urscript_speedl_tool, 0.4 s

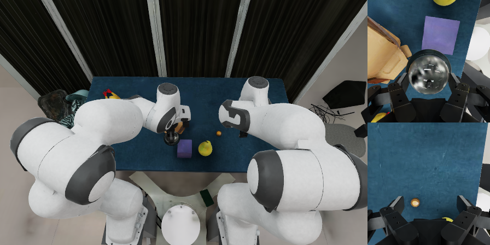R 258 926 519, 1 100 1, 2 1 -100, 85. L -71 945 489, -3 100 -5, 12 -5 -99, 63. Camera 1090, -1 86 51, 100 1 0

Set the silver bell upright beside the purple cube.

speedl(in_tool([-0.133, -0.097, 0.178, 0.00, -0.01, -0.17]), a=5) # right
rq_move(72) # right
speedl(in_tool([-0.055, 0.005, 0.189, 0.02, 0.00, 0.00]), a=5) # left
rq_move(187) # left
